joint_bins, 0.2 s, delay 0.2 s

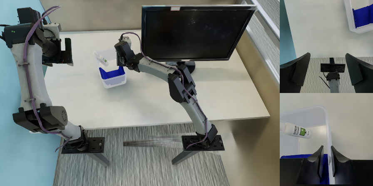R joints 47 137 119 -16 20 29, 474 131 130, 78 32 -53, 23 -94 -23, 18. L joints 13 85 111 -85 6 10, 280 360 331, 52 1 -85, 1 -100 0, 87. Camera -193 39 870, 51 -3 -86, -2 -100 2

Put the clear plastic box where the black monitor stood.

128 142 141 129 128 128 0 128 128 128 128 128 128 255
